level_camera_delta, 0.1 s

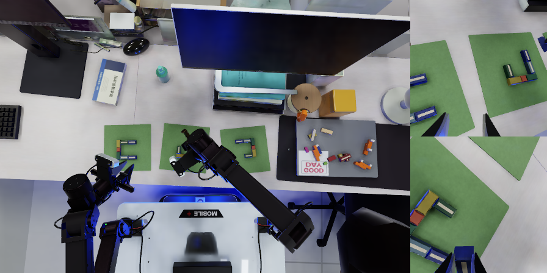R -47 846 42, -52 84 18, -47 -46 76, 14. L -244 799 -25, 45 65 61, 89 -31 -33, 27. Camera 958, 3 100 9, 100 -3 0

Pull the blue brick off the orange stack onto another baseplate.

R493524505513472467486 L446513494479466519501
